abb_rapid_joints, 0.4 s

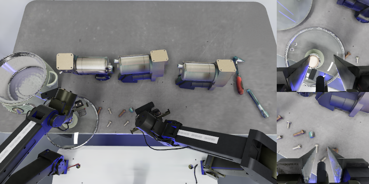R joints 64 85 38 -11 23 29, 207 -42 56, 54 26 -80, 45 -89 1, 29. L joints -20 60 39 -52 -14 -42, 206 264 93, 32 12 -94, 38 -92 1, 64. Camera 9 -13 861, 35 0 -94, 0 -100 0
T_ROB_R: MoveAbsJ [63.8,84.5,37.8,-11.3,22.8,28.9], vmax, fine, tool0;
T_ROB_R: g_MoveTo 28.6;
T_ROB_L: MoveAbsJ [-20.1,60.3,39.3,-52.1,-14.2,-42.3], vmax, fine, tool0;
T_ROB_L: g_MoveTo 64.0;

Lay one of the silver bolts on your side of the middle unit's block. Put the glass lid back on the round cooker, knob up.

T_ROB_R: MoveAbsJ [66.6,85.2,35.3,-7.2,24.8,30.4], vmax, fine, tool0;
T_ROB_R: g_MoveTo 27.8;
T_ROB_L: MoveAbsJ [-17.1,57.4,37.3,-54.0,-14.8,-43.9], vmax, fine, tool0;
T_ROB_L: g_MoveTo 63.8;
